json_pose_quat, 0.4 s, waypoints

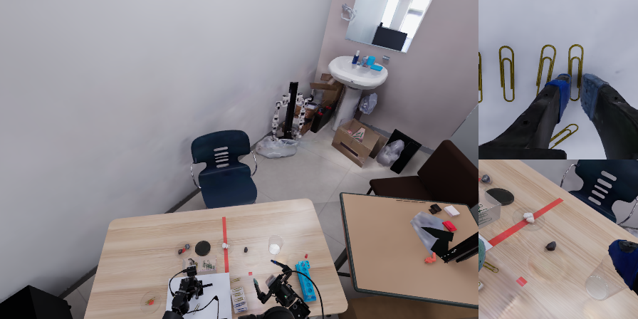R 238 -155 226, 82 51 -24, 56 -77 29, 94. L 241 152 13, 13 -1 -99, 11 -99 2, 8. Camera -83 -59 1281, 67 -4 -74, -9 -100 -3
{"right": {"position": [0.238, -0.155, 0.226], "rotation": [0.077, -0.715, -0.328, -0.612], "gripper": 0.094}, "left": {"position": [0.241, 0.152, 0.013], "rotation": [0.007, 0.996, 0.055, 0.064], "gripper": 0.008}}

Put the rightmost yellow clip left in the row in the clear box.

{"left": {"position": [0.265, 0.151, 0.073], "rotation": [0.010, 0.997, -0.005, 0.078], "gripper": 0.004}}
